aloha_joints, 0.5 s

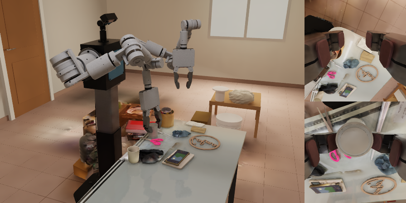R joints -149 -111 -33 81 -59 60 -76, 351 -14 46, 16 -6 -99, 35 94 0, 51. L joints -156 -79 121 -90 127 -138 21, 456 331 258, 1 0 -100, 95 32 1, 64. Camera 939 -1681 895, -32 88 -34, 94 34 0
[-2.730, -1.376, 2.112, -1.578, 2.219, -2.411, 0.363, 0.62, -2.604, -1.936, -0.574, 1.419, -1.031, 1.045, -1.322, 0.51]

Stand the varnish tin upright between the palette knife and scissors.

[-2.730, -1.376, 2.112, -1.578, 2.219, -2.411, 0.363, 0.65, -2.604, -1.936, -0.574, 1.419, -1.031, 1.044, -1.322, 1.00]
